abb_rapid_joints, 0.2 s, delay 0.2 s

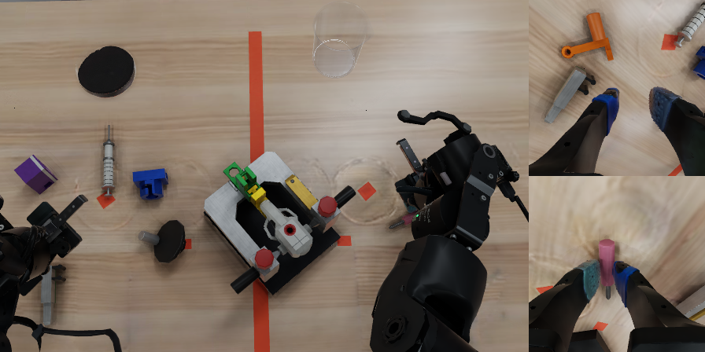R joints 40 -3 43 38 -12 -40 -63, 322 -219 12, 0 1 -100, -92 -39 0, 11. L joints -3 -32 6 89 -55 44 58, 290 245 78, 35 -3 -94, 62 -74 25, 24. Camera 129 -4 816, 30 -1 -95, -4 -100 0
T_ROB_R: MoveAbsJ [39.8,-3.2,42.8,38.5,-11.8,-39.5,-62.8], vmax, fine, tool0;
T_ROB_R: g_MoveTo 11.2;
T_ROB_L: MoveAbsJ [-3.1,-32.0,6.4,89.4,-55.0,43.7,58.3], vmax, fine, tool0;
T_ROB_L: g_MoveTo 24.0;

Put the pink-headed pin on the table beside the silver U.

T_ROB_R: g_MoveTo 0.0;
T_ROB_L: MoveAbsJ [-7.2,-23.3,-2.6,83.7,-38.4,43.4,70.3], vmax, fine, tool0;
T_ROB_L: g_MoveTo 23.5;
